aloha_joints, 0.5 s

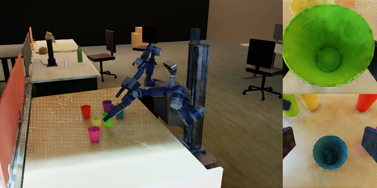R joints -83 -99 151 -100 148 48 67, 460 -54 163, 70 15 -69, 22 -98 0, 86. L joints -56 65 41 -102 -133 30 -6, 591 118 97, 48 -54 -69, -75 -66 0, 73. Torso joints 185. Base. Camera 914 1704 854, -31 -89 -34, -94 33 0
[-0.983, 1.129, 0.710, -1.776, -2.325, 0.522, -0.099, 0.85, -1.440, -1.736, 2.629, -1.752, 2.589, 0.841, 1.163, 1.00, 0.185, 0.000, 0.000, 0.000]

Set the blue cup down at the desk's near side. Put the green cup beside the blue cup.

[-1.003, 1.119, 0.686, -1.840, -2.327, 0.513, -0.099, 0.60, -1.441, -1.736, 2.629, -1.752, 2.589, 0.841, 1.163, 1.00, 0.185, 0.000, 0.000, 0.000]
